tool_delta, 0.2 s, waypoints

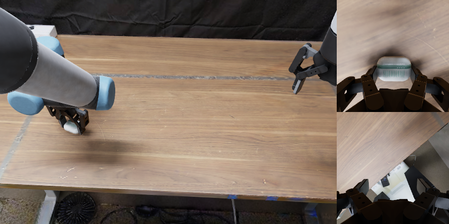R 296 415 426, -1 100 0, 72 1 -70, 85. L -296 705 611, 0 100 0, 91 0 -41, 57. Camera 723, 0 72 69, 100 0 0

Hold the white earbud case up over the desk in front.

R500500500 L500500500500500500460
